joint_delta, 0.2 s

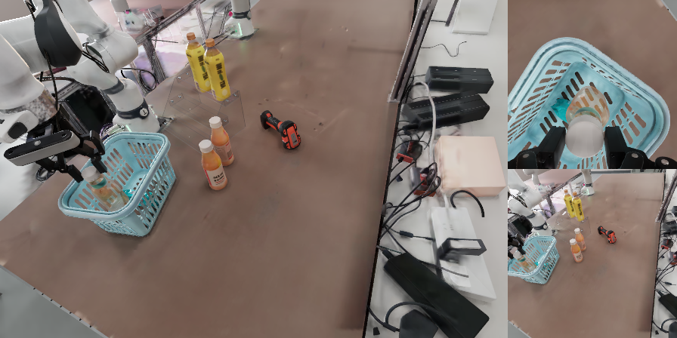R joints -13 -16 -41 -133 -13 120 -3, 264 -392 248, -1 0 -100, -68 -73 0, 40. Camera 874 -607 718, -33 57 -75, 92 38 -11

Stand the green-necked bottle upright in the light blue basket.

R506552474459527590483460
